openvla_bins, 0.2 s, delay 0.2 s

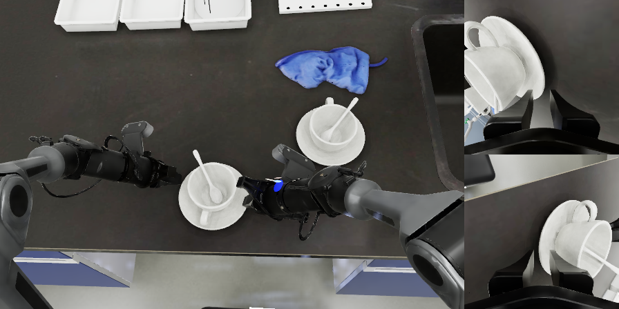R 43 101 849, -53 20 82, -78 -48 -39, 21. L -127 51 882, 69 20 70, -71 3 70, 21. Camera 853, -7 -43 -90

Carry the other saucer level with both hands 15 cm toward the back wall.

125 129 132 128 128 128 65 132 131 131 128 128 128 64
